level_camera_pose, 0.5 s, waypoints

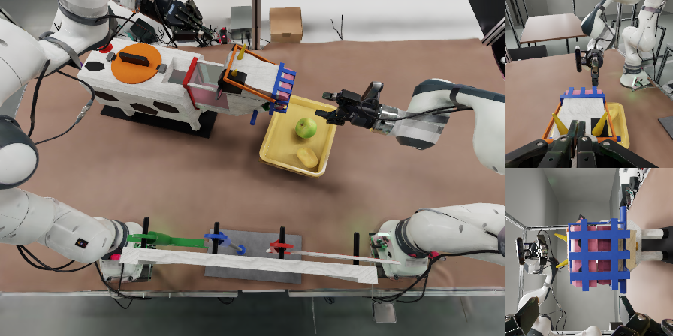R 196 679 468, -96 -1 28, -1 100 1, 84. L -132 519 585, 86 47 -21, -25 2 -97, 0. Camera 1040, -2 94 35, 100 2 0
R549670367404499528499600501084 L467630396586547479475502403000

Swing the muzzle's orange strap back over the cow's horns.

R551670364403499526500600501084 L459621399584550479475500403000
